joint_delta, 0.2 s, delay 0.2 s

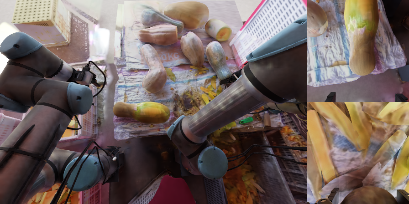R joints 36 -65 122 -152 -78 -65, 455 -544 22, 23 5 -97, -21 98 1, 87. L joints 77 -113 131 -108 -105 -90, 315 233 231, -6 -25 -97, -97 23 0, 88. Camera 70 -1 800, 33 -5 -94, -6 -100 3

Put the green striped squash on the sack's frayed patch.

R511502490503499510501
